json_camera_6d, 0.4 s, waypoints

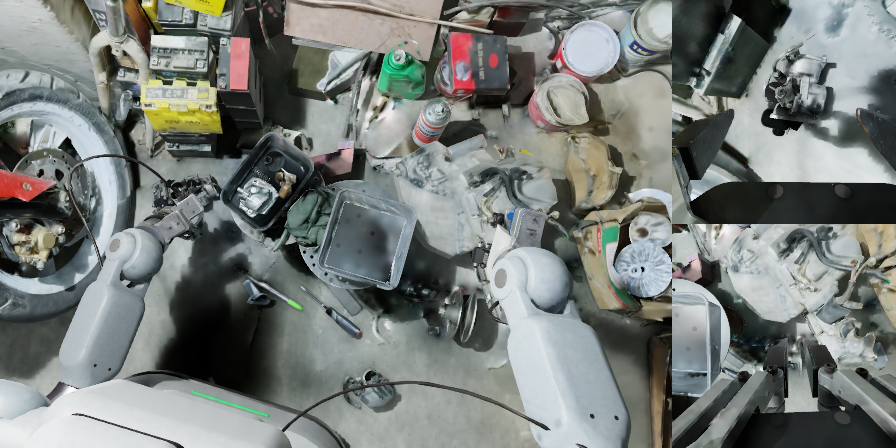R 266 46 1209, 4 -10 99, 98 20 -2, 15. L -326 -54 1544, 13 -38 92, 54 80 25, 100. Camera 1624, 0 -13 -99
{"right": {"position": [0.266, 0.046, 1.209], "rotation": [0.200, -0.974, -0.107, 0.979, 0.203, -0.017], "gripper": 0.015}, "left": {"position": [-0.326, -0.054, 1.544], "rotation": [0.829, -0.463, -0.314, 0.543, 0.801, 0.253], "gripper": 0.100}}

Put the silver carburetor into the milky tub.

{"right": {"position": [0.266, 0.046, 1.209], "rotation": [0.201, -0.974, -0.107, 0.979, 0.203, -0.016], "gripper": 0.014}, "left": {"position": [-0.322, -0.078, 1.616], "rotation": [0.869, -0.384, -0.313, 0.469, 0.842, 0.269], "gripper": 0.100}}
